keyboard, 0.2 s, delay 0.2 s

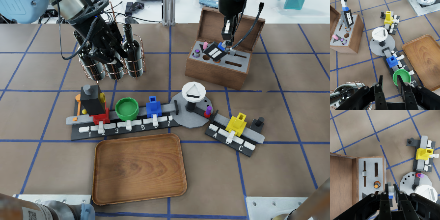R 211 441 555, 21 98 2, -36 10 -93, 15. L -138 443 470, 46 89 -6, -27 8 -96, 35. Camera 702, -1 84 54, 100 1 0

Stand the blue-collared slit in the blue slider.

R> a30 f2 s24 i8 q1 j13 x15 L> d20 f11 w2 e2 l2 x1
